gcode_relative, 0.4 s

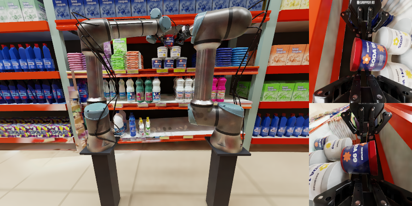R 619 -146 583, 69 68 -23, 26 6 96, 16. L 584 -32 589, 95 -20 -23, -25 -7 -97, 15. Camera -559 14 277, 97 4 -25, 4 -100 -2

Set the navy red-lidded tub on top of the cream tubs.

T1 G91 G1 X-0.5 Y0.0 Z-3.9 A0.0 B0.0 C0.0 S15.1
T2 G91 G1 X0.1 Y-0.7 Z-3.9 A0.0 B0.0 C0.0 S15.5
